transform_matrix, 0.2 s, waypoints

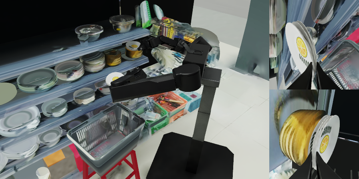R 485 -364 83, 81 -28 -52, 49 -16 85, 7. L 458 32 -4, 81 -8 -58, -58 -19 -79, 7. Camera -118 1235 844, 31 -77 -56, -93 -37 0
right matrix: 0.324 0.495 0.806 0.485 0.946 -0.159 -0.283 -0.364 -0.012 0.854 -0.519 0.083; gripper: 0.007
left matrix: 0.051 -0.580 0.813 0.458 -0.978 -0.194 -0.077 0.032 0.203 -0.791 -0.577 -0.004; gripper: 0.007

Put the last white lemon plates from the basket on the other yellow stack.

right matrix: 0.314 0.493 0.811 0.485 0.949 -0.156 -0.273 -0.365 -0.008 0.856 -0.517 0.083; gripper: 0.000
left matrix: -0.104 -0.510 0.854 0.467 -0.975 -0.117 -0.188 -0.009 0.196 -0.852 -0.486 0.056; gripper: 0.000
